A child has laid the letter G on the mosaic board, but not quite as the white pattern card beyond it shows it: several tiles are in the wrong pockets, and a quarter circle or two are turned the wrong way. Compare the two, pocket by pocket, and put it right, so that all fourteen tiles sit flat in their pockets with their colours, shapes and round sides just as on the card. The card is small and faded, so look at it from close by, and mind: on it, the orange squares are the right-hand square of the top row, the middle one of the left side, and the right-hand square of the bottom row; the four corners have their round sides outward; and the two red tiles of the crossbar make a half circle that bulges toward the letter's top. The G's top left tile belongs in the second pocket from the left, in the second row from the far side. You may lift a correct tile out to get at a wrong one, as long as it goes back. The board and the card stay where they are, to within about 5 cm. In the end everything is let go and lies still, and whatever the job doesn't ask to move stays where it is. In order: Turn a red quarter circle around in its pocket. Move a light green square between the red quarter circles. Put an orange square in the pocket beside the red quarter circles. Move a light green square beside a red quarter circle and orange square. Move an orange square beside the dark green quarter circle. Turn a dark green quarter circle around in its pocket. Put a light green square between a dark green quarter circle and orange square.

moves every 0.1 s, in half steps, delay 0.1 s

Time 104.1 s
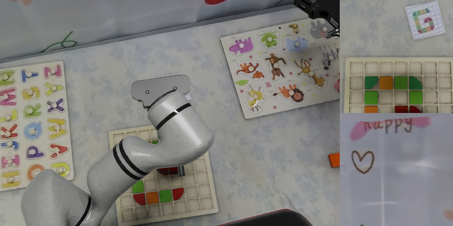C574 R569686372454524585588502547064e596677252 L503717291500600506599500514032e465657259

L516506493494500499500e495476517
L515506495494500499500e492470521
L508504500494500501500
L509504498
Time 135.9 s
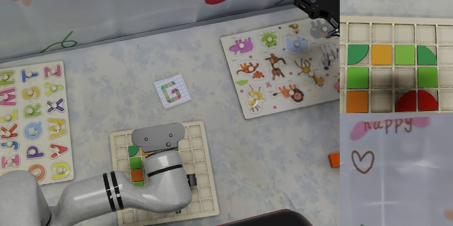C574 R569686372454524585588502547064e596677252 L504742279506600507599494514031e450655258

L506482499487544512500e538462536
L511494496497584504500e513464525
L502498500500594500500
L499496504500594498500
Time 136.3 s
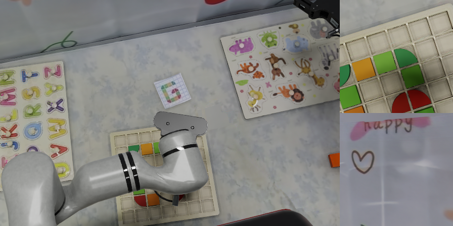C574 R569686372454524585588502547064e596677252 L505739278500600500597500474031e455649263

L502498502500592500500
L502498502500592500500
L502498500500592500500
L500498502502592500500
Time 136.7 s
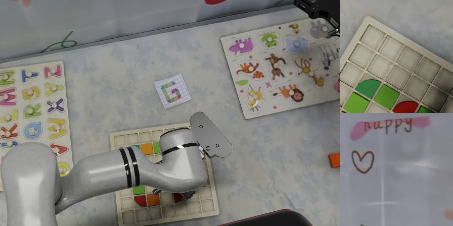C574 R569686372454524585588502547064e596677252 L505739279500600499556500417031e455645266

L478496485502558500500
L460494474502524498500
L454496476502510500500e450504484
L465500483502508500500e462508484
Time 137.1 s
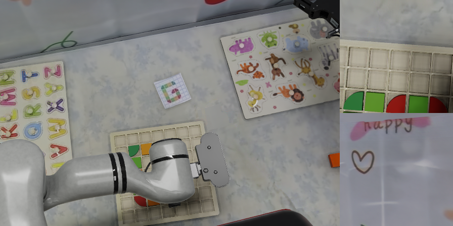C574 R569686372454524585588502547064e596677252 L500738275500600501522501402031e450642266

L473504484500508500500
L475506485500506500500
L480504488502504500500
L486504489502504500500
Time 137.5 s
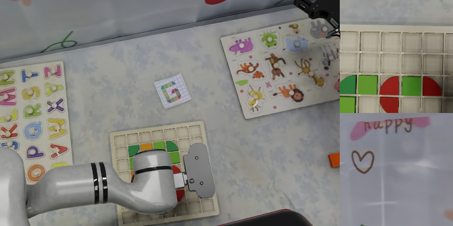C574 R569686372454524585588502547064e596677252 L494739272500600502517502401031e444643263

L489504492
L487504491500504500500
L491502494
L498506498
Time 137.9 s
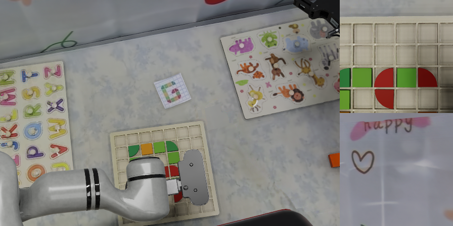C574 R569686372454524585588502547064e596677252 L491740270499600502514502401031e442643262

L502512500
L502510498
L503504496
hold
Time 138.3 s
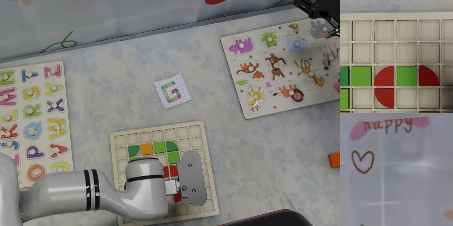C574 R569686372454524585588502547064e596677252 L491741271499600503514503401031e442643262

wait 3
L502506498
L502510498
L500510498
L500508498
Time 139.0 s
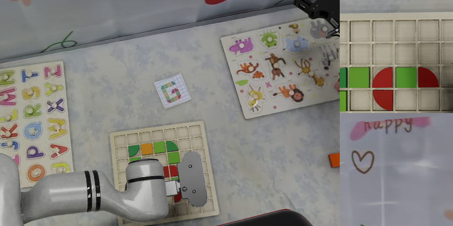C574 R569686372454524585588502547064e596677252 L491742270499600502514502401031e442644261

L500506500
Le496512491
L500502498500500498495e496514491
L501502496500498498495
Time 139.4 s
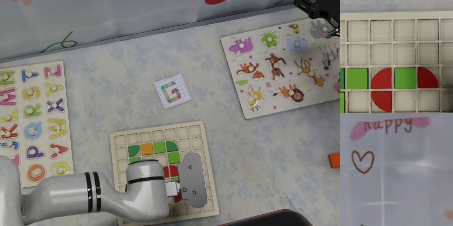C574 R569686372454524585588502547064e596677252 L491743270500600502513502401029e442646261

L500502498496500499495
L500502500494500499495
L500502500496498499495
hold
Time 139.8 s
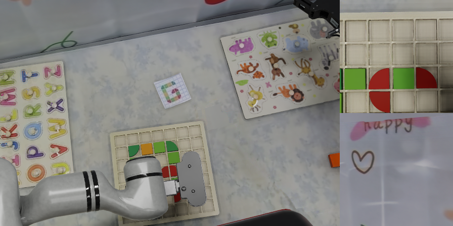C574 R569686372454524585588502547064e596677252 L491743270500600500513500401024e442646260

hold
hold
L500494500500500500508
L500488500
L500478500
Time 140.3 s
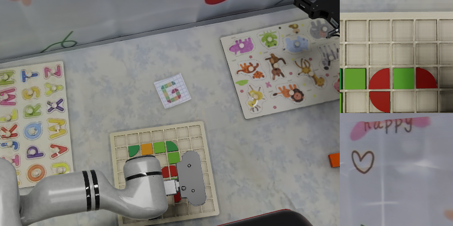C574 R569686372454524585588502547064e596677252 L492743270501600500514500401024e442646260

L499472504
L513478507507500497500
L525484509509500494500
L524490505507500495500
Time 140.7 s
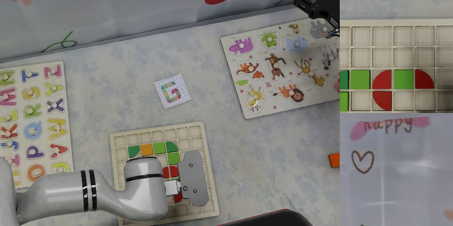C574 R569686372454524585588502547064e596677252 L493739270502600502514502401024e441644261

L519500506507500495500
L519504506507500495500
L516506501505500495500
L516506501
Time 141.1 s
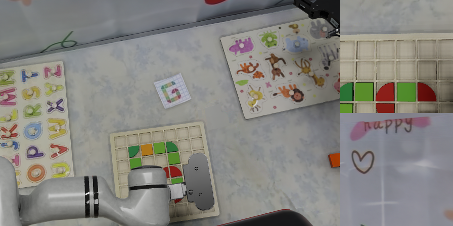C574 R569686372454524585588502547064e596677252 L497738271505600507514506401024e442645261

L512506500503500496500
L506510501
L502514498
L500508500
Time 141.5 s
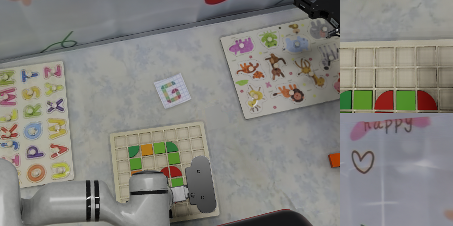C574 R569686372454524585588502547064e596677252 L499740271507599509514508401024e442647260

hold
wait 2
L500504500
L500510498
L500510498
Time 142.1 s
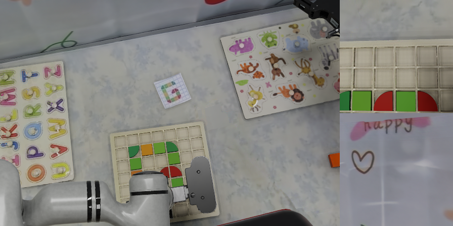C574 R569686372454524585588502547064e596677252 L499741271507599509514508401024e442647260

L500506498
L498502498
L497502493
L497500495
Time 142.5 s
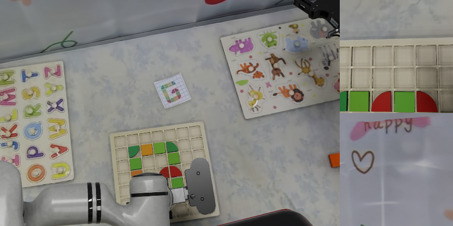C574 R569686372454524585588502547064e596677252 L499742270508599509514508401024e442648259

L494500499e496512491
L494502499e498514489
hold
hold
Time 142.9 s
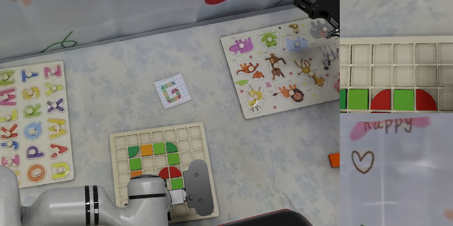C574 R569686372454524585588502547064e596677252 L498743270507599509514508401024e441650258

hold
hold
hold
L500500500500500500514
L500498500500500500506
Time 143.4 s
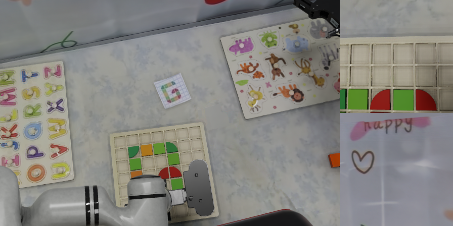C574 R569686372454524585588502547064e596677252 L498743270507599509514508401026e441650258

L500494500
L500492500
L499482504490500508500
L498476502480500516500
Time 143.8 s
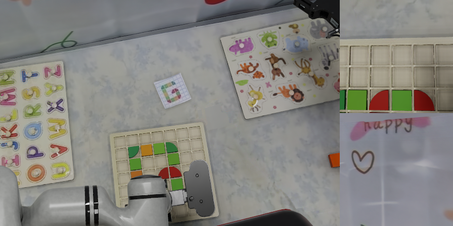C574 R569686372454524585588502547064e596677252 L498742269506600507514506401031e442649258

L501480527487502512500
L497488546
L491494566502498500500
L491496574
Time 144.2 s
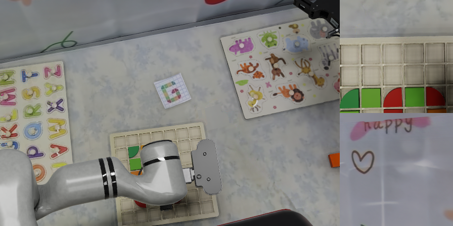C574 R569686372454524585588502547064e596677252 L497739276500600500512500401030e448645263

L494496558
L496498552504498501500
L496502552e516504503
L498502551e516504503
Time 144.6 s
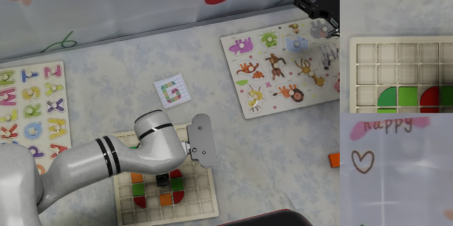C574 R569686372454524585588502547064e596677252 L496738288500600501513501401030e450643265

L500502531
L501502525
L501502527
L499502524
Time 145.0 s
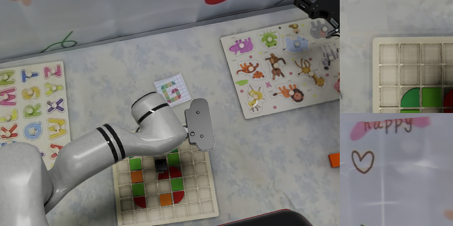C574 R569686372454524585588502547064e596677252 L495739295499600501513501401030e453644266

L502502519
L501502516
L501500516
L502500511
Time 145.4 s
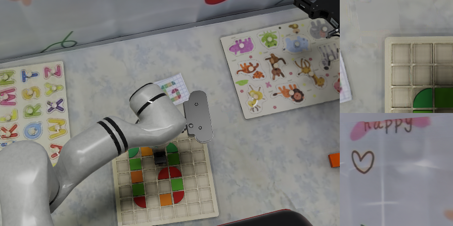C574 R569686372454524585588502547064e596677252 L494740298499600501514501401030e455644266

L503506505
L504512501
L502508502
hold
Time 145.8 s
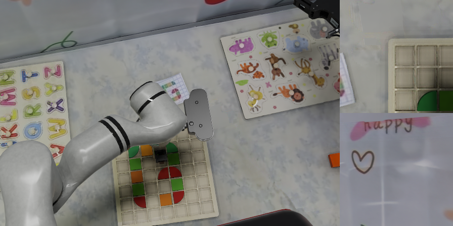C574 R569686372454524585588502547064e596677252 L495741299500600501514501401030e456644266

hold
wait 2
L498506500
L498512500502500500500
L498512500
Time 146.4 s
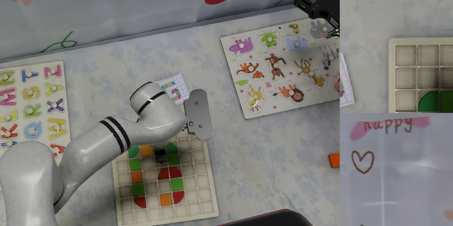C574 R569686372454524585588502547064e596677252 L495742300500600502514502401030e456644266

L498508500
L498506500
L498504500
L499502496500500500495
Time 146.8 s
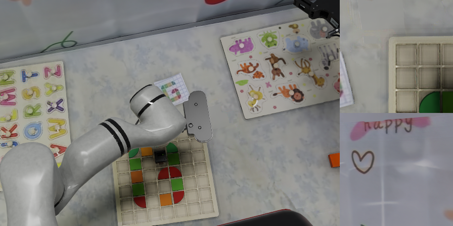C574 R569686372454524585588502547064e596677252 L495743300500600502514502401030e456645266

L499502494500500500495
L499502496498500500495
L498502498494500499495
L498502500496500499495
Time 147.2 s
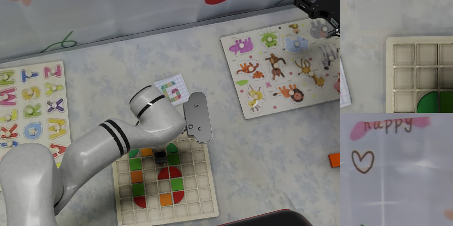C574 R569686372454524585588502547064e596677252 L495743299500600501513501401025e456645266

L500502500500500500495
hold
L498502500500500500508
hold
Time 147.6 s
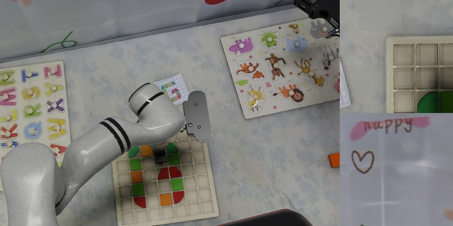C574 R569686372454524585588502547064e596677252 L495743299500600501513501401024e457645266

hold
L498494500
L498488500
L498478500
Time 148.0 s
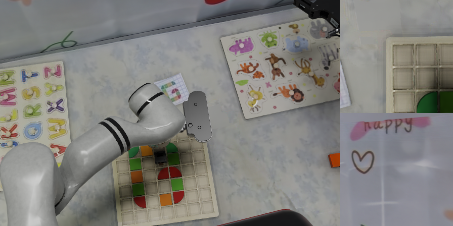C574 R569686372454524585588502547064e596677252 L495743299500600501513501401024e456645266

L500472502
L498478479502500498500
L495486456505500497500
L486496436505500497500
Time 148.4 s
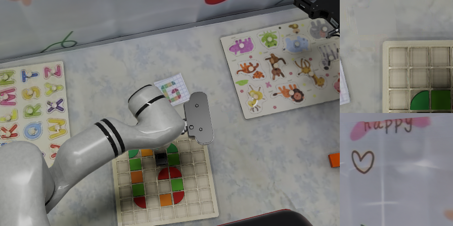C574 R569686372454524585588502547064e596677252 L496738295502600502513502401024e452643265

L480496435505498497500
L484498450
L485502454504500499500
L489502451
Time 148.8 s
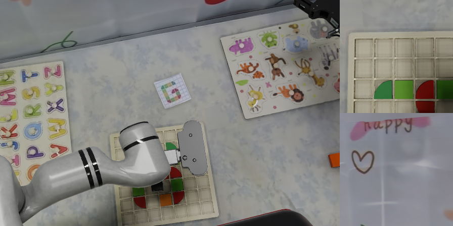C574 R569686372454524585588502547064e596677252 L494738283504600505514504401024e442645261

L489504451502502498500
L491502472
L493504476502500498500
L494504478
